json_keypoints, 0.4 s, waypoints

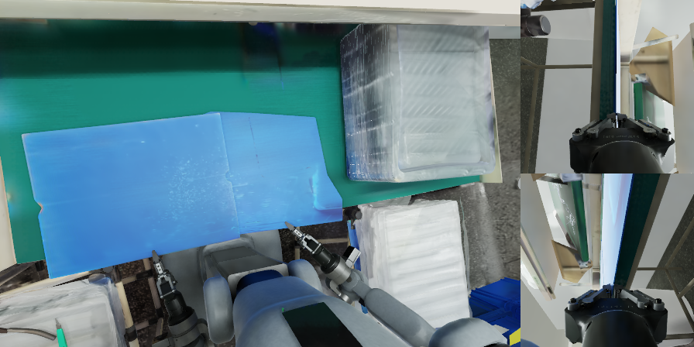R 138 -137 3, 76 64 -9, -7 -6 -100, 5. L 120 250 3, 96 27 -10, 9 3 100, 4. Camera 325 154 824, -3 -26 -96, -11 -96 27
{"right": {"points": [46.6, -214.5, 13.7, 138.6, -136.3, 15.2, 136.8, -137.9, -10.1]}, "left": {"points": [5.3, 217.8, 14.9, 121.5, 250.1, 15.0, 119.3, 249.4, -8.8]}}

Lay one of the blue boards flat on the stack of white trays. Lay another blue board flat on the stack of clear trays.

{"right": {"points": [45.9, -213.6, 12.0, 137.5, -135.4, 9.9, 136.0, -136.7, -10.0]}, "left": {"points": [10.4, 217.1, 36.3, 126.4, 249.4, 33.1, 124.3, 248.8, 13.2]}}
